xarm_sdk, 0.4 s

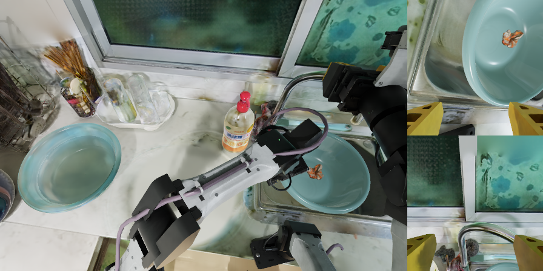R 222 -311 457, 92 -34 -18, -34 -94 0, 65. L 186 -264 130, 13 -42 -90, 6 -90 44, 55. Camera -12 18 713, 53 -11 -84, -21 -98 0
right.set_servo_cartesian([222.3, -311.3, 457.4, 179.1, -79.5, -19.2])
right.set_gripper_position(585)
left.set_servo_cartesian([185.5, -263.8, 129.7, 154.1, -5.0, 6.6])
left.set_gripper_position(502)

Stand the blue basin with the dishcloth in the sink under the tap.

finish()
